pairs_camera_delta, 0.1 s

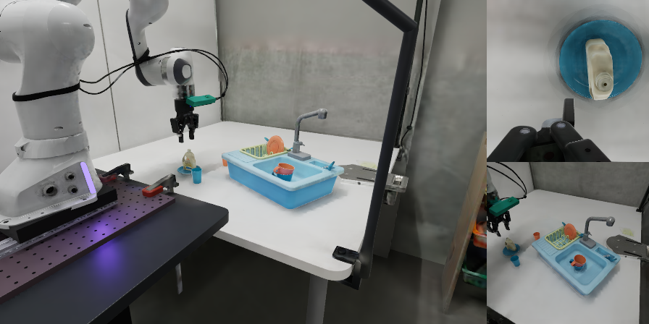R -231 -93 1189, 0 94 33, -53 28 -80, 59. Camera 454, 0 -94 -34

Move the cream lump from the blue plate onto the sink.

position x=+2 y=+8 z=+3 rotation rx=+0.5 ry=-1.9 rz=-0.7 grip=+1
